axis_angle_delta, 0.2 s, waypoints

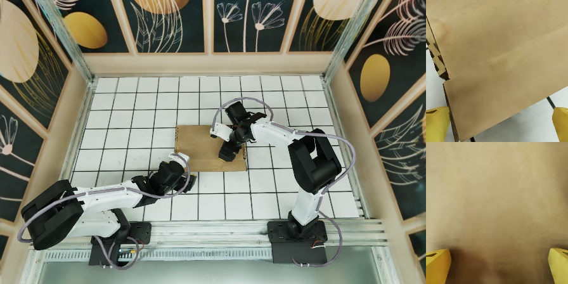R 313 -67 64, 14 36 -92, 94 -35 1, 78. L 214 105 56, 63 -30 -71, -45 -89 -2, 80. Camera -167 -8 963, 49 -1 -87, -1 -100 0

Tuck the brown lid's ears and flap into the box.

right position: -0.2 -0.3 -1.3; rotation: -0.81 0.55 -0.21 1.9; gripper: 7.8
left position: -0.3 -0.3 0.7; rotation: 0.27 0.90 -0.34 1.8; gripper: 8.0
